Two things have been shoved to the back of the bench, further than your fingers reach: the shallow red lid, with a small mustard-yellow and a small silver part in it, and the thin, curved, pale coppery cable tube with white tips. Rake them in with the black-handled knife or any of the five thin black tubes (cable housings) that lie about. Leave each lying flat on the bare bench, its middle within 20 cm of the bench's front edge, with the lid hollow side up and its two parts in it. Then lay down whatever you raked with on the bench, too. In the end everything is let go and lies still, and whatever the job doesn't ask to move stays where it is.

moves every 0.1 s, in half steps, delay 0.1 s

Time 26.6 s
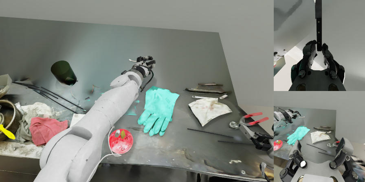C560 R592630302484529594599504516121e607665185 L514657388542528586446431549017e460609267

L521510490490484501490
L538508476491482507490
L539506470491482509490
L536510458487482515490
L531516453486480521490
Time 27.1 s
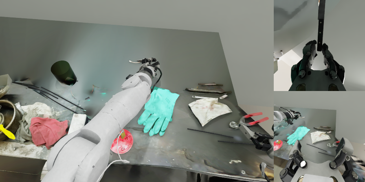C560 R592630302484529594599504516121e607665185 L519658385527537589441433546017e465607264

L529528449493486529490
L529540447499496534490e532506481
L519548448500500538490e525508485
L515552448496500537490
L509548445487496535490
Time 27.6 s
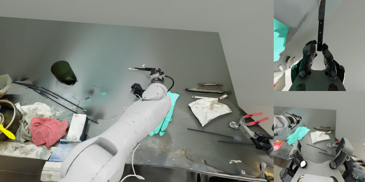C560 R592630302484529594599504516121e607665185 L523664374507544590459419543017e474605260

L500542442481492530490
L493532432480492518490
L488526425481494514490
L488518445487496509490
L487512447493498507490
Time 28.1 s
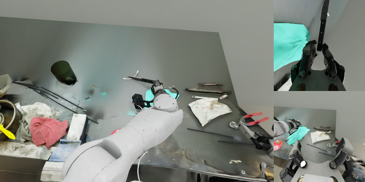C560 R592630302484529594599504516121e607665185 L521671360491554584474418550018e476600258

L479512434492498505490
L482510441490500505490
L482508443494500505490
L477508434
L482510443496500504490
